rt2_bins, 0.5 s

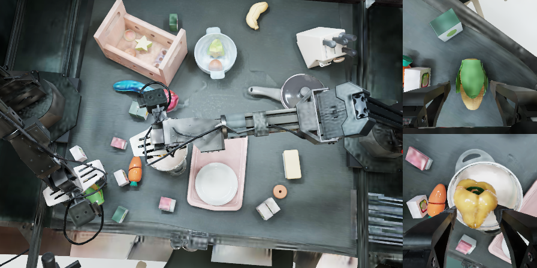R -90 119 96, 7 20 -98, 37 -91 -17, 46. L -215 297 26, -21 -15 -97, -58 81 0, 61. Camera -229 14 939, 21 1 -98, 8 -100 1

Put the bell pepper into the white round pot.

0 128 128 107 128 128 128 95 128 128 128 128 128 127 1
